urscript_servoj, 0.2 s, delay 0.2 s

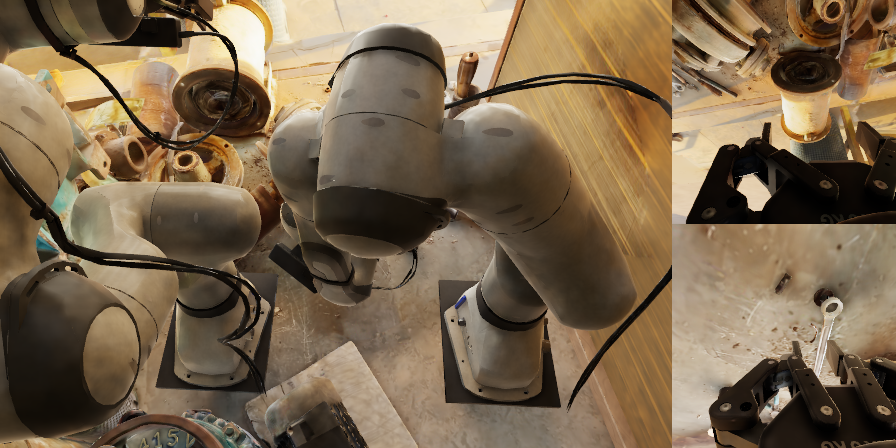R joints 105 36 -28 -154 5 184 113, 181 62 71, 28 -9 -96, 58 81 9, 32. L joints 1 -64 8 -161 5 127 7, 350 313 541, 48 0 -88, 1 100 1, 88. Camera -318 0 1049, 50 5 -86, 5 -100 -3
servoj([1.8412, 0.6245, -0.4949, -2.6893, 0.0924, 3.2033, 1.9807]) # right
rq_move(161) # right
servoj([0.0240, -1.1127, 0.1332, -2.8179, 0.0835, 2.2080, 0.1170]) # left
rq_move(0) # left

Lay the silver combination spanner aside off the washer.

servoj([1.8041, 0.6358, -0.4743, -2.5969, 0.0837, 3.0874, 1.9668]) # right
rq_move(162) # right
